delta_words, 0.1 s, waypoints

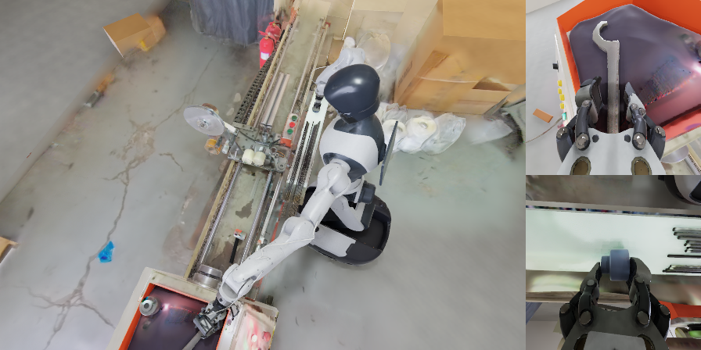R 403 1527 1289, 0 100 0, -24 0 -97, 46. L -234 1145 -115, -57 41 -71, -74 11 66, 37. Camera 1655, 0 90 43, 100 0 0

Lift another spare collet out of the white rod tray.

R right 0 tipaway 0 close 46 L down 1 near 1 tipaway 0 open 1
